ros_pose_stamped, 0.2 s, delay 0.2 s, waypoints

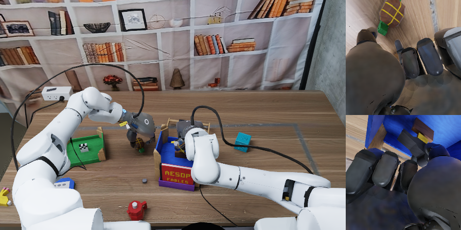R 523 7 153, 9 5 -99, -95 32 -7, 17, tips -57 -150 229, -56 -177 229, -28 -136 138, -7 -141 132, 7 -152 120. L 609 159 71, 29 26 -92, 46 -88 -11, 41, tips -67 142 222, -67 192 221, -32 148 126, -15 158 120, 5 162 111. Camera -182 47 963, 73 -2 -68, -4 -100 -1
right_pose: {position: {x: 0.5230, y: 0.0071, z: 0.1526}, orientation: {x: -0.585, y: 0.809, z: -0.003, w: 0.051}}
right_gripper: {position: 0.0172}
right_thumb: {thumb_x: -0.0572, thumb_y: -0.1502, thumb_z: 0.2294}
right_index: {index_x: -0.0563, index_y: -0.1772, index_z: 0.2290}
right_middle: {middle_x: -0.0281, middle_y: -0.1362, middle_z: 0.1377}
right_ring: {ring_x: -0.0068, ring_y: -0.1408, ring_z: 0.1325}
right_little: {little_x: 0.0068, little_y: -0.1522, little_z: 0.1204}
left_pose: {position: {x: 0.6087, y: 0.1591, z: 0.0711}, orientation: {x: -0.955, y: -0.221, z: -0.176, w: 0.097}}
left_gripper: {position: 0.0408}
left_thumb: {thumb_x: -0.0674, thumb_y: 0.1419, thumb_z: 0.2218}
left_index: {index_x: -0.0672, index_y: 0.1924, index_z: 0.2214}
left_middle: {middle_x: -0.0316, middle_y: 0.1480, middle_z: 0.1255}
left_ring: {ring_x: -0.0155, ring_y: 0.1576, ring_z: 0.1203}
left_little: {little_x: 0.0046, little_y: 0.1619, little_z: 0.1112}

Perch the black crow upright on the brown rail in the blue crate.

right_pose: {position: {x: 0.5220, y: 0.0079, z: 0.1460}, orientation: {x: -0.586, y: 0.810, z: -0.017, w: 0.022}}
right_gripper: {position: 0.0000}
right_index: {index_x: -0.0563, index_y: -0.1771, index_z: 0.2290}
right_middle: {middle_x: -0.0282, middle_y: -0.1362, middle_z: 0.1376}
left_pose: {position: {x: 0.6093, y: 0.1588, z: 0.0717}, orientation: {x: -0.955, y: -0.221, z: -0.174, w: 0.098}}
left_gripper: {position: 0.0437}
left_thumb: {thumb_x: -0.0673, thumb_y: 0.1421, thumb_z: 0.2218}
left_index: {index_x: -0.0671, index_y: 0.1921, index_z: 0.2213}
left_ring: {ring_x: -0.0155, ring_y: 0.1577, ring_z: 0.1202}
